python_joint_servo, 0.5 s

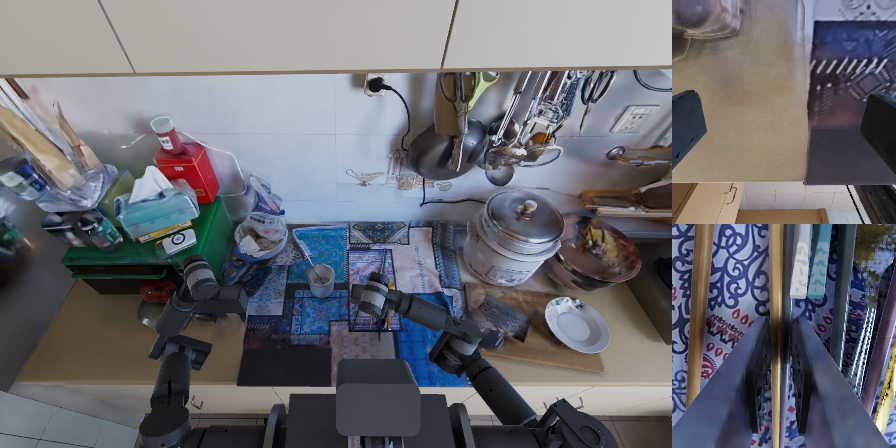R joints 164 -113 22 55 48 -101 -102, 445 -67 14, 21 -4 -98, -17 -99 0, 10. L joints -136 -67 119 -115 -61 136 -57, 367 406 98, -3 -2 -100, -1 -100 2, 86. Camera -48 46 1062, 64 2 -77, 1 -100 -2
right.servo_j([2.858, -1.969, 0.387, 0.959, 0.840, -1.766, -1.778])
right.gripper.move(0.010)
left.servo_j([-2.374, -1.168, 2.072, -2.004, -1.057, 2.381, -0.988])
left.gripper.move(0.086)

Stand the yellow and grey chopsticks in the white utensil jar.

right.servo_j([2.877, -1.958, 0.389, 1.060, 0.817, -1.814, -1.763])
right.gripper.move(0.000)
